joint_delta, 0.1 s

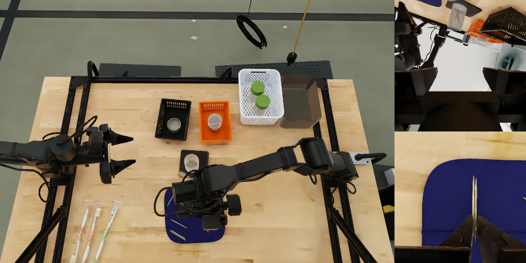R joints 12 129 103 -58 -20 -81, -150 -28 52, -34 3 -94, -6 100 5, 3. L joints -1 18 1 6 -12 -19, 29 206 160, 18 -97 -17, 93 23 -28, 80. Camera -273 -2 1023, 39 1 -92, 1 -100 -1

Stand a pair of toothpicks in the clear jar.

R497493601391656429497
